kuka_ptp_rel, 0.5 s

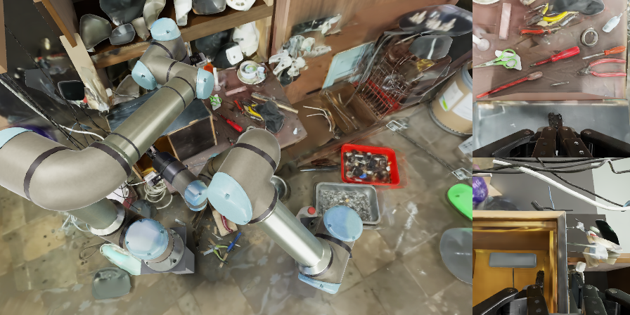R joints 147 -47 109 -241 -104 91, 343 350 227, 73 69 0, 0 0 100, 34. L joints 61 -89 101 -110 -95 -142, 511 151 250, 6 -13 -99, -92 -40 -1, 1. Camera -195 26 1057, 47 -2 -88, -7 -100 -2

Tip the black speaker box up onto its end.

R: PTP_REL {A1 -0.17, A2 0.22, A3 -0.72, A4 0.50, A5 0.19, A6 0.00}
R: GRIP(30.4)
L: GRIP(0.0)
